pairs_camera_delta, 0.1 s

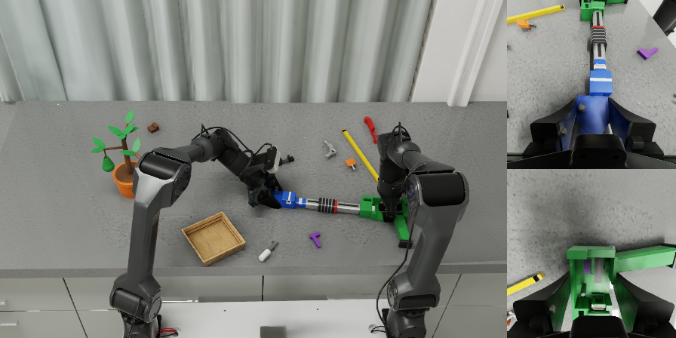R 336 95 1391, 10 71 70, -13 71 -69, 58. L 56 70 1431, 66 61 44, -17 69 -70, 46. Camera 1065, 0 -71 -70

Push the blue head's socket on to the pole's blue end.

R: position x=-1 y=+3 z=+2 rotation rx=+0.0 ry=+0.0 rz=+0.4 grip=-40 | L: position x=+12 y=+2 z=-2 rotation rx=-0.5 ry=-0.4 rz=+0.2 grip=-46
